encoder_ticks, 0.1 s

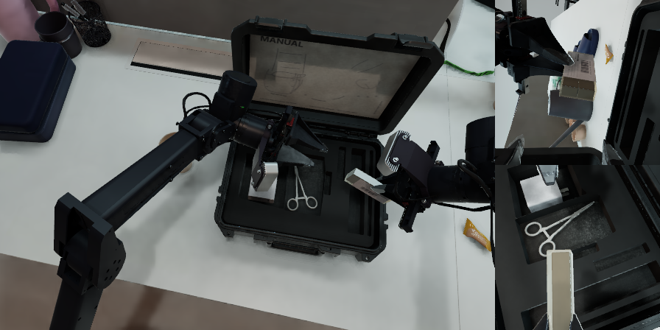R joints 0 111 111 -74 -38 -66, 422 -199 188, 18 62 -76, 95 -32 -4, 16. L joints -24 133 119 -21 70 117, 453 -70 203, -14 -97 -18, -13 20 -97, 55. Camera 146 -7 778, 42 8 -91, 19 -98 0
2051,3313,3308,1207,1612,1301,16,1774,3560,3406,1807,2849,3384,55

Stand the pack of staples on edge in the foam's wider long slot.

2066,3245,3201,1334,1666,1441,0,1816,3511,3326,1913,2886,3205,56
